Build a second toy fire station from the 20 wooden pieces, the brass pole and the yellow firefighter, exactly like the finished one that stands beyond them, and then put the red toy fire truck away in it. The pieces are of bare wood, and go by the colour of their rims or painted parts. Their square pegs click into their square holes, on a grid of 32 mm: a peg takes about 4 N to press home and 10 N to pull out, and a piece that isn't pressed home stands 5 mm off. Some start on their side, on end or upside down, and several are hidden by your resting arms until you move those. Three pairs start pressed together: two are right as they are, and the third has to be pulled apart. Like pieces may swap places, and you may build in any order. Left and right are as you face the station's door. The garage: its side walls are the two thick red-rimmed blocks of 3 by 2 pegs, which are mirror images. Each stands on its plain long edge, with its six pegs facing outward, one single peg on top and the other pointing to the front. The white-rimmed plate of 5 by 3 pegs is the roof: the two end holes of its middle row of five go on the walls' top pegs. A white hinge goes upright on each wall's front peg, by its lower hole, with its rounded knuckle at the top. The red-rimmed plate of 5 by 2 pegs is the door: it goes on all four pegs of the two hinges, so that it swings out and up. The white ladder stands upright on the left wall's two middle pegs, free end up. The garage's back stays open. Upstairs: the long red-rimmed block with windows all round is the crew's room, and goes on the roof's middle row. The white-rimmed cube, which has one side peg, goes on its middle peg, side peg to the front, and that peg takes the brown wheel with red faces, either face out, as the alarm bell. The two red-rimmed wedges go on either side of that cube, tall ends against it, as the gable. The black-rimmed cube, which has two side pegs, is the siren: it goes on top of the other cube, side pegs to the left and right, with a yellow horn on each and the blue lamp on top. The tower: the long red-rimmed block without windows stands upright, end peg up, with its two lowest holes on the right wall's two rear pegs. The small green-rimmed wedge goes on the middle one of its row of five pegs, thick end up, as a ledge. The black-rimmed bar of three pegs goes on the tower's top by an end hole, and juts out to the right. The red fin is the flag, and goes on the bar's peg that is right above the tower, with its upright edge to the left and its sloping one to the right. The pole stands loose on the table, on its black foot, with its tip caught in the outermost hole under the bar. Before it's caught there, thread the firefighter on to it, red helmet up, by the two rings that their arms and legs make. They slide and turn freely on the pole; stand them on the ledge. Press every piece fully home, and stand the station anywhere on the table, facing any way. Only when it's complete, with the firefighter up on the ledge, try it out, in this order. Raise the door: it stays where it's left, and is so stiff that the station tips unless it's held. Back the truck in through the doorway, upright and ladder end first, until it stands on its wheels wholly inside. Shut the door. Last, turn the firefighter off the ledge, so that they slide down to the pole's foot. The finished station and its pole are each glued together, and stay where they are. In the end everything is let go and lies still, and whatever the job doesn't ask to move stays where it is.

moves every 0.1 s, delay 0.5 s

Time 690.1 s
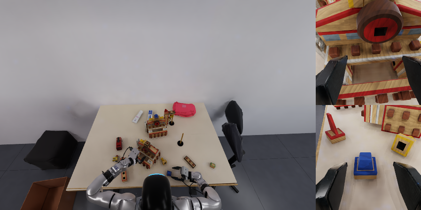C546 R529743318405524520520497598054e578705273 L476725344556549567577498436066e424690280

R501506494496499499500 L488501507501494504500e500498499
R502507494496499499500 L488501507501495504500e500498499
R502507493496500499500 L488501507502495504500e500498499
R502507494496500499500 L488502507501495503500e500499499
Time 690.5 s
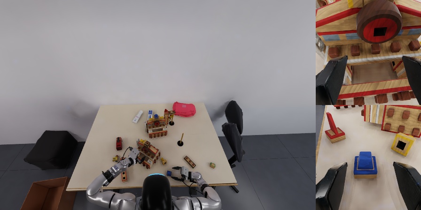C546 R529743317405524521520497598054e578706273 L476724344556549566577498436066e424690280

R501506494497500499500 L488502507502494503500
R502506494497500499500 L488502507502494503500
R502507494497499499500 L488502507502494503500
R502507494496499499500 L489501507501495503500
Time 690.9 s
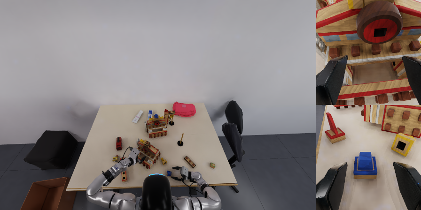C546 R529743318405524520520497598054e578706273 L476724344556549567577499436066e424690280

R502507494496500499500 L489501506501495504500
R501506494496500499500 L488501506501495504500
R501506494496500499500 L488502506502495503500
R502507494496500498500 L489501507502495503500
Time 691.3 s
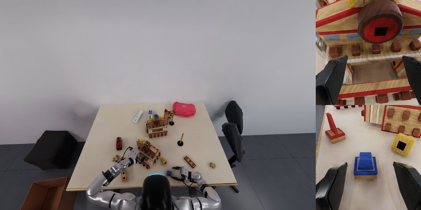C546 R529743317405524520520497598054e578706273 L476725344556549567577498437066e424690280

R503507494496500498500 L488501507502495503500
R503508493496499499500 L488501507502495504500
R502508493496499499500 L488501507501495504500
R502507494497500499500 L488501507501494504500
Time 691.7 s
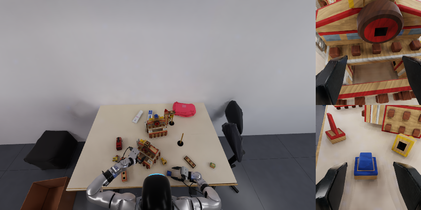C546 R529743317405524520520497598054e578706273 L475725344556550567577499436066e424690280

R502506494497500499500 L488501507502494504500
R502506494497499499500 L488502507502494503500
R502506494496499499500 L488501507502495503500
R502507494496500499500 L488501507502495503500
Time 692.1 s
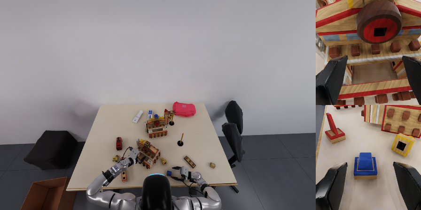C546 R529743318405524520520497598054e578705273 L476724344556549566577498436066e424690280

R502507494496500499500 L488502507501495503500
R502507494497500499500 L488502507501494503500
R495509495496500499500 L488502507501494504500
R489511496496499499500 L488501507502494504500
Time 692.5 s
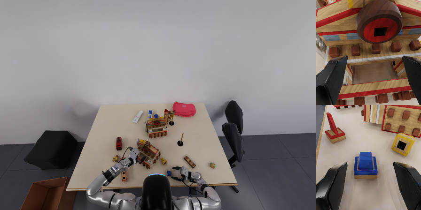C546 R529743317405524520520497598054e578706273 L476724344556550567577499436066e424690280

R489511495496499499500 L489501506502495503500
R490512495496499498500 L489501506502495503500
R491512495496499498500 L489501507502495503500
R490511495497499499500 L488501507501495503500
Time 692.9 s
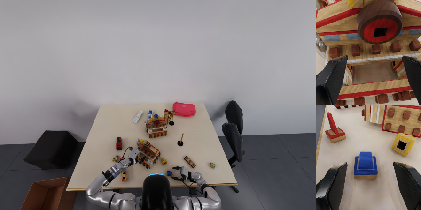C546 R529743317405524520520497598054e578706273 L476724344556549566577498436066e424690280

R494510495496499499500 L488501507501495503500
R495510495496499499500 L488501507502495504500
R494510495496499499500 L488501507502494504500
R494510494497499499500 L488501507502494504500
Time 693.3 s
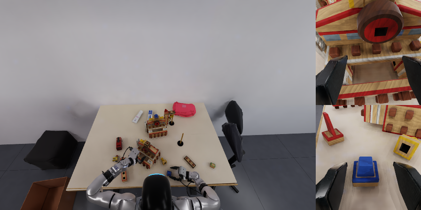C546 R525744318405524520520497598054e577707274 L476725344556549567577498437066e424690280

R495510494497499498500 L489501507502495503500
R496509495497499498500 L488501507502495503500
R497508494496499499500 L488501507502495504500
R499507494496499499500 L488502507501495504500
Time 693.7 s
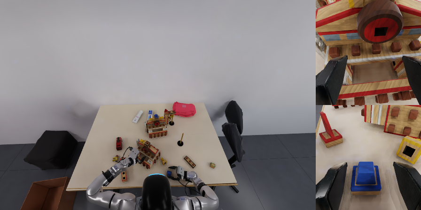C546 R522745319405524520520498598054e576709275 L476725344556549566577498436066e424690280

R500507493496499499500 L488502507501494504500
R500507493497499499500 L488501507501494503500
R500507494497499499500 L488501507502495503500
R500507494497499499500 L489501507502495503500
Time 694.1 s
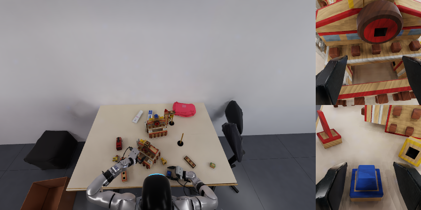C546 R520746319405524520520497598054e575709275 L476724344556549567577498436066e424690280

R500507494497499499500 L488501507502495503500
R500507494497499499500 L488502507502494503500
R500506493497499499500 L488502507502494503500
R501506493496499499500 L488501507502494504500
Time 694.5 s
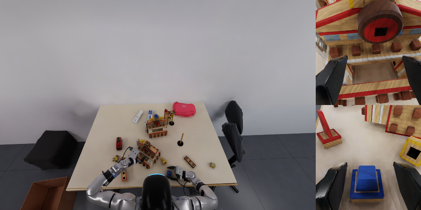C546 R520746319405525520520498598054e575710275 L475724344556550567577499436066e424690280

R501506493496499499500 L488501507501495504500
R501507494496499499500 L489501506501495504500
R501507494497500499500 L488501507502495503500
R501509492497500499500 L488502507502495503500
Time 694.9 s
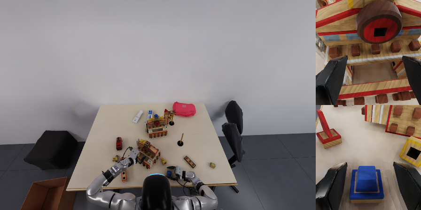C546 R520746319405525520520497598054e575710275 L476724344556549567577498436066e424690280

R502511490497499499500 L488501507502495503500
R501510491497499499500 L488501507502494504500
R501509492496499499500 L488501507502494504500
R501508492496499499460 L488501507502495504500
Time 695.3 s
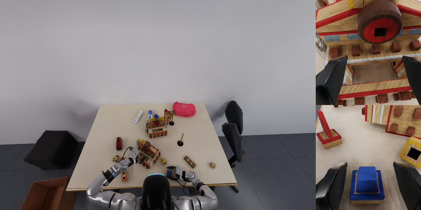C546 R520746319405525520520497598054e575710275 L476724344556550567577499436066e424690280

R501507492496499499460 L488502507501495504500
R501507492496499499460 L488501507501495503500
R501507493497499499470 L488501507502494503500
R501507493497499499470 L488501507502494503500
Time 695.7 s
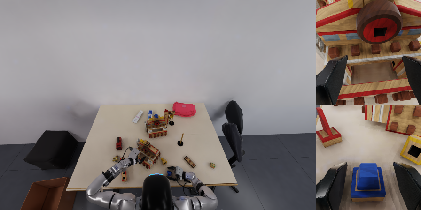C546 R520747319405525520520497598054e575710275 L476724344556549567577498436066e424690280

R501507493496499499470 L488501507502495504500
R501504493496499499490 L488501507502495504500
R501501492496499499490 L488501507502495504500
R501496493497499499490 L488501507502495504500
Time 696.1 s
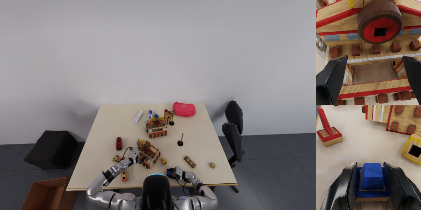C546 R520747319405525520520497598031e575710275 L476724344556550567577499436066e424690280

R500493494496500500490 L488501507502494504500
R500489495496500500490 L488501507501495503500
R501487495496500500490 L488501507501495503500
R501493495497500500490 L488501507502495504500
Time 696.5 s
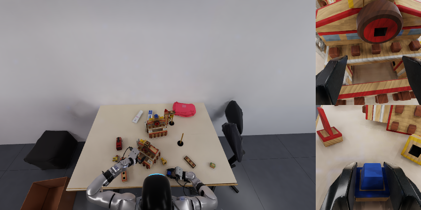C546 R520747319405525520520497598031e575710275 L476724344556549567577498436066e424690280

R500498495497501501490 L488501507502494504500
R500503496497501501490 L488501507502494504500
R501504496496501500490 L488501507502495503500
R502505497496500500490 L488501507502495503500
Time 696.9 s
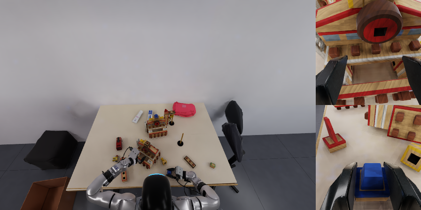C546 R520743318405526518518497598031e577706275 L476724344556549566577498436066e424690280

R502505496496500500490 L488501507502495503500
R502505496497500499490 L488501507502494504500
R501505496497500500490 L487502507501494504500
R501505496497500500490 L488502507501494504500
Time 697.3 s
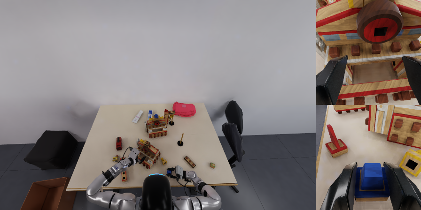C546 R520740317405525519519497598031e578704274 L476725344556550567577498436066e424690280

R502505496497500499490 L488501507502495504500
R502505496497500499490 L488501507502495503500
R501505495497500500490 L488501507502495503500
R501505495497500500490 L488501507502495503500
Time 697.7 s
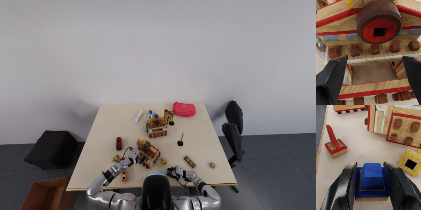C546 R520740318405525519519497598031e578705274 L476724344556549567577498436066e424690280

R501505496497500500490 L488501507502494504500
R501505495497500499490 L487501507502494504500
R498487499497502499490 L488502507501494504500
R495468502497504500490 L488502507501495504500
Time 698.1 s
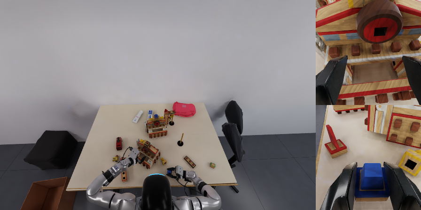C546 R520740318405525519519497598031e578705274 L476724344556549567577498436066e424690280

R487454511496506500490 L488502507501495504500
R476450517496507502490 L488501507502495503500
R470453524496509501490 L488501507502495503500
R469458527495510501490 L488501507502495503500
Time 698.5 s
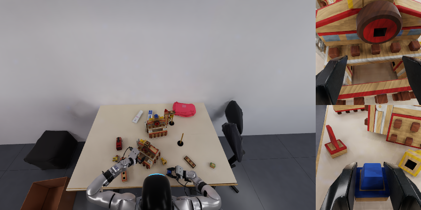C546 R520740318405525519519497598031e578703275 L476724344556549567577498436066e424690280

R468463530494510500490 L488501507502494503500
R468467532494509500490 L487501507502494504500
R469469534494510499490 L488501507502494504500
R470471536494511499490 L488501507502495504500
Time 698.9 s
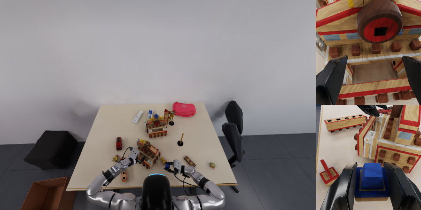C546 R516725323406525525525495597031e580695276 L476725344556550566577499436066e424690280

R469473538494511498490 L488501507501495504500
R469474541494512498490 L488501507501495503500
R474488539494512498490 L488502507502494503500
R481501533495511498490 L488502507502494503500
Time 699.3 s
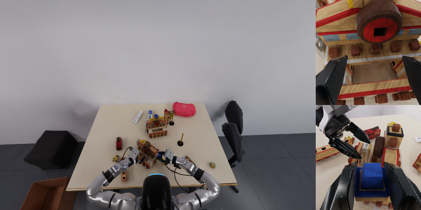C546 R502707334409522534534495594031e576693287 L476724344556549566577498436066e424690280

R487507528496510499490 L488501507502494504500
R488505523498508499490 L488501507502495503500
R494504515499505498490 L488501507502495503500
R499509509500503498490 L488501507502495503500
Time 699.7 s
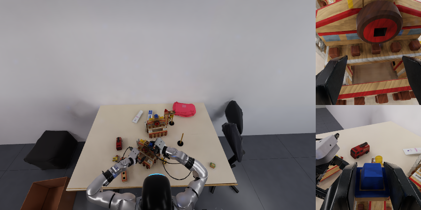C546 R487691347413522545545496589031e563690304 L476724344556550566577499436066e424690280

R501513505 L488501507502495504500
R499514503 L488501507502495504500
R499512502500501499490 L488501507501495504500
R499511502 L488501507501494504500
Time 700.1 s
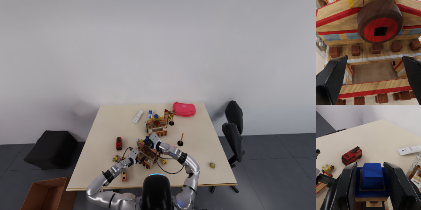C546 R481691355418524552553499585031e554689309 L476725344556549567577498437066e424690280

R499511501 L488501507502494504500
R498511501 L488501507502494503500
R499510501 L488501507502495503500
R499507501 L488501507502495503500
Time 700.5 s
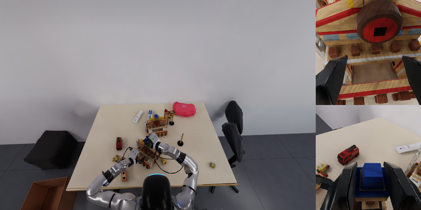C546 R481694357420525554556499583031e553691309 L476725344556549567577498436066e424690280

R500505501 L488501507502495504500
R499504500 L488502507501494504500
R499504500 L487502507501494504500
R499503500 L488501507501495503500
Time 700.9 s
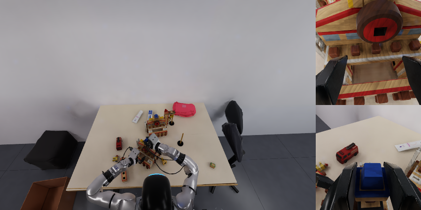C546 R480697358420525555556499583031e553692309 L476724344556549567577499436066e424690280

R499503500 L488501507502495503500
R500503500 L488501507502495503500
R499503500 L488501507502494503500
R500503500 L488501507502494503500
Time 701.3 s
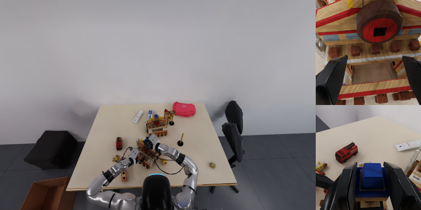C546 R480698358420525555556498582031e553693309 L476725344556550567577499436066e424690280

R500503500 L488501507502494504500
R500503500 L488501507502495504500
R500503500 L488501507502495504500
R500503500 L488501507502495503500
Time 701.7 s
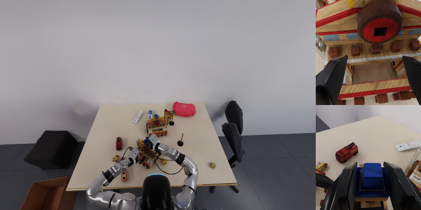C546 R480698358420525555556498583031e553693309 L476724344556549566577498436066e424690280

R501504499499498500490 L488501507502495504500
R502505498499496500490 L488501507502495504500
R502504499499497500490 L488501507501494504500
R502502501 L488501507502494504500
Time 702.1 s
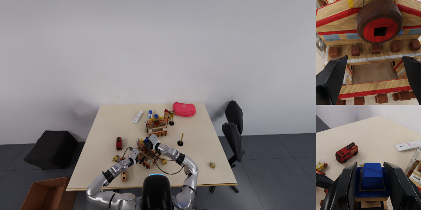C546 R480698358420525555556498583031e553693309 L476725344556549567577498437066e424690280

L488501507502495503500
R501501501 L488501507502495503500
L488501507502495503500
L487501507501494504500
L487501507501494504500
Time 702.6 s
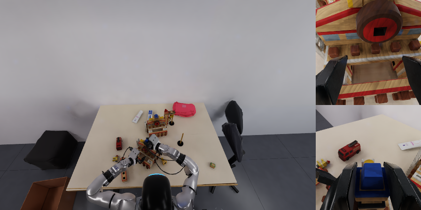C546 R481700357418526552553499585031e553693309 L476725344556550567577499436066e424690280

L487502507501494504500
L488501508502495503500
L488501508502495503500
L487501508502494503500
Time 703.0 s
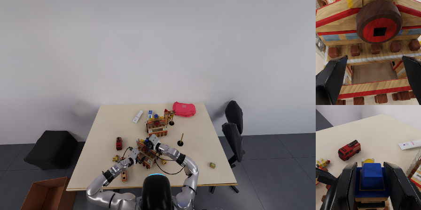C546 R481700357418526552553499585031e553693309 L476724344556549567577498436066e424690280

L488501507502494503500
L489501507502495503500
L489501507502495504500
L489501507502495504500
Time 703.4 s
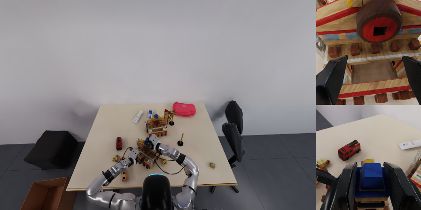C546 R481700357418526552553499585031e553693309 L476725344556550566577498436066e424690280

L488501507502495504500
L488501506502495503500
L489501507502495503500
R500501499501499501490 L488501507502495504500
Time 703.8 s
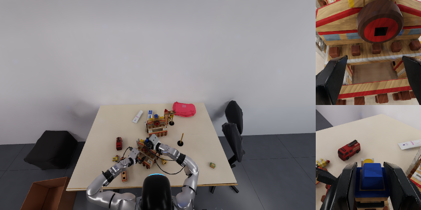C546 R481700357418526552553499585031e554694309 L476725344556549566577498436066e424690280

R500502499 L488501507502495504500
R500504499 L488501507502495504500
R499505499 L488501507502495504500
R499506499 L488501507502495504500
R499507499499500499490 L488501507502495504500
R500507498 L488501507502495504500
R500507498 L488501507502495504500
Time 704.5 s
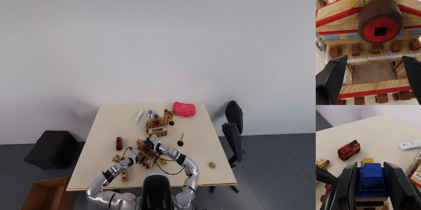C546 R481700357418525552553499585031e554694309 L476725344556549567577498437066e424690280

R499507498 L490501506501495503500
R499506499 L494500504501497502500
R499503499 L497500502
R499503499 L498500502
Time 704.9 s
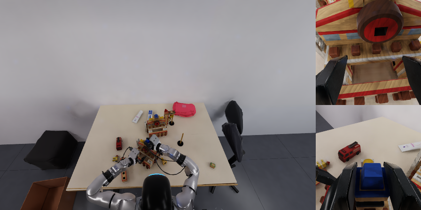C546 R481700357417523551553499585031e554695308 L476725344556549567577498436066e424690280

R499502499 L498500501
R499502499 L498500501
R499502499
R499502499
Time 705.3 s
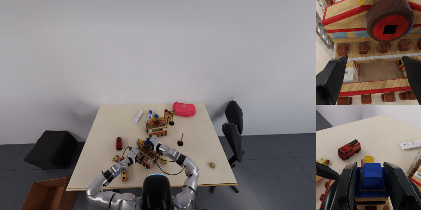C546 R481702357418524551553499585031e554695308 L473725345552550569579501439066e424690280

R499502499
R499502499
R499502499
R499502499
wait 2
R500505499499500499490
R501509499498500498490
R501512499497500497490
R502515499497500497490
R502517499496500496490
R503518499496500496490
R503518499496500496490
R502517498496500497490
R502509499498500498490
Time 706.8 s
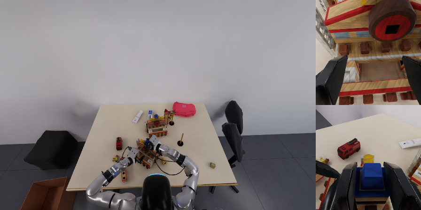C546 R481703357418525552553499585031e554695308 L473725345552550569580501440066e424690280

R501503499500500500490
R501501499
R501498500500500500490
hold
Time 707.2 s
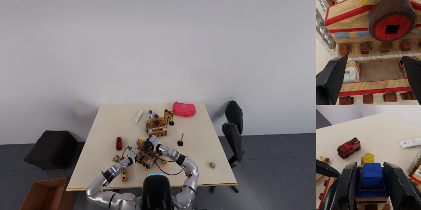C546 R481703357418525551553499585031e554695308 L473725345552550569580501440066e424690280

hold
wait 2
R501505500499500499490
R502509500498500499490
R502513499497500498490
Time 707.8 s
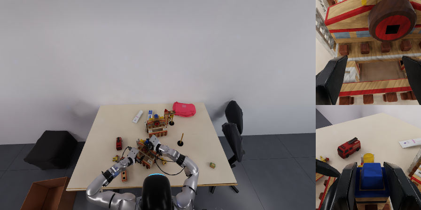C546 R481703357418525551553499585031e554695308 L473725345552550569580501440066e424690280

R503517499495501497490
R503521498494501496490
R504524498493501495490
R503524497494500495490
R503522497494500496490
R502512498497500498490
R501503499499500500490
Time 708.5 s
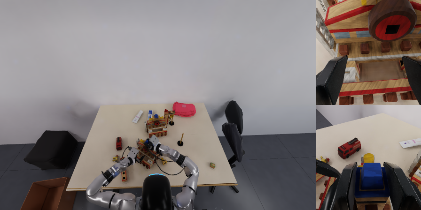C546 R481703357418525551553500585031e554696308 L473725345552550569580501440066e424690280

R500500499499500501490
R500498500500500501490
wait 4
R500500500499500500521 L502488491500505504500
R500500500499500500521 L505476483500510508500
R500499500500500501517 L507479483499509506500
R503495498 L513482481498512506500
R506494496 L515482479498515509500
R510490493 L517481478498517513500
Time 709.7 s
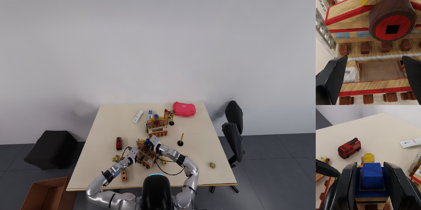C546 R481703357418525551553500585032e554696308 L472724345551550570580503440066e424689280

R511489491 L518487478497518513500
R514489489 L518493481496518514496
R516489488 L517497483497517514500
R514476489 L514500487498515514500
